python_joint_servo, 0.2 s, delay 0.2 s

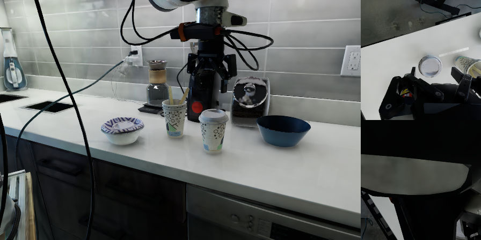R joints -6 8 0 -114 -1 123 -20, 583 -60 207, 1 -1 -100, -27 96 -1, 88. Camera 158 -575 357, 50 80 -34, 84 -54 -2
arm.servo_j([-0.099, 0.145, -0.002, -1.984, -0.012, 2.141, -0.348])
arm.gripper.move(0.088)

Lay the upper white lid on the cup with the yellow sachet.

finish()
